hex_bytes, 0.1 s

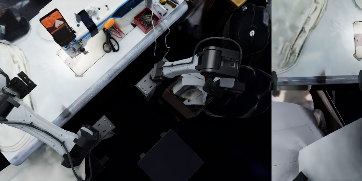R 405 1182 211, 1 100 4, 85 1 -52, 8. L -430 767 140, -32 88 34, 73 0 68, 98. Camera 1075, 0 98 18, 100 0 0

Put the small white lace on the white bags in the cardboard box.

8007F58898037F07FEFFF800800800800800800000
